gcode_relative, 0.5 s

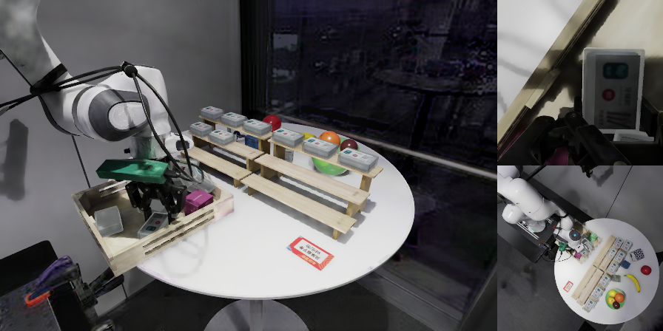R 396 28 20, -11 -10 -99, -56 83 -2, 52. Camera 200 -490 453, 60 64 -49, 73 -69 -1

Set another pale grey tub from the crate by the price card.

G91 G1 X-3.2 Y0.2 Z42.2 A0.0 B0.0 C0.0 S12.1
